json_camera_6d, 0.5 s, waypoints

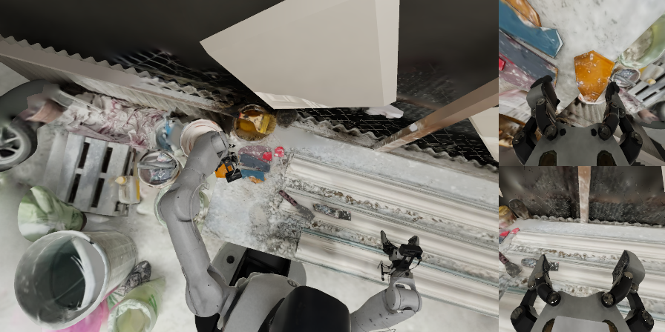R 584 260 1174, 14 -90 42, 99 14 -2, 120. L -107 -6 1400, 12 34 93, -91 40 -3, 89. Camera 1438, 0 -15 -99
{"right": {"position": [0.584, 0.260, 1.174], "rotation": [0.043, -0.422, -0.905, 0.990, 0.141, -0.019], "gripper": 0.120}, "left": {"position": [-0.107, -0.006, 1.400], "rotation": [0.386, 0.849, -0.360, -0.914, 0.404, -0.026], "gripper": 0.089}}

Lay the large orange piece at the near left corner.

{"right": {"position": [0.584, 0.260, 1.174], "rotation": [0.043, -0.422, -0.905, 0.990, 0.141, -0.019], "gripper": 0.120}, "left": {"position": [-0.141, -0.023, 1.406], "rotation": [0.372, 0.850, -0.373, -0.922, 0.386, -0.038], "gripper": 0.092}}
